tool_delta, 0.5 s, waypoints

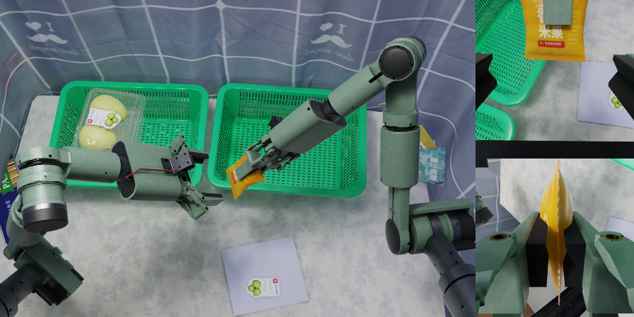R 19 924 407, -67 71 -23, 67 71 22, 8. L -46 913 388, 67 71 22, 32 -1 -95, 74. Camera 1180, 0 91 42, 100 0 0

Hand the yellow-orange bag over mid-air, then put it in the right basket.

R500499500500500500494 L495501472500500500501
